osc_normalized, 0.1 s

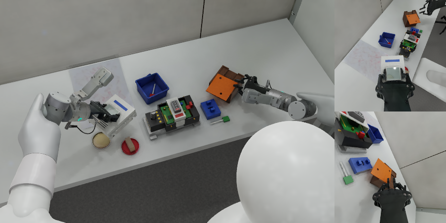R 586 -231 101, 82 46 -35, 53 -35 78, 12. L 560 247 163, 34 -54 -77, -84 -54 0, 52. Camera -76 235 1119, 51 -15 -84, -28 -96 0

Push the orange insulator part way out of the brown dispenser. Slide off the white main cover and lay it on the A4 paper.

[-0.015, 0.004, 0.009, -0.019, -0.058, 0.025, 0.65, 0.003, 0.050, -0.021, -0.006, 0.003, 0.036, 0.67]
